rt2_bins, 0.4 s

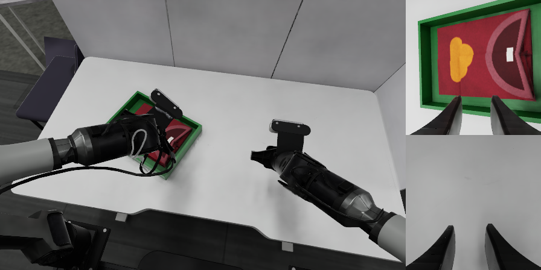R 291 -166 156, 56 -2 -83, 0 -100 2, 25. L 285 171 181, 47 24 -85, -35 -83 -44, 25. Camera 18 -21 708, 47 9 -88, 18 -98 0

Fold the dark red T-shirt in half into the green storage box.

0 128 128 128 128 128 128 189 127 129 127 129 130 129 190
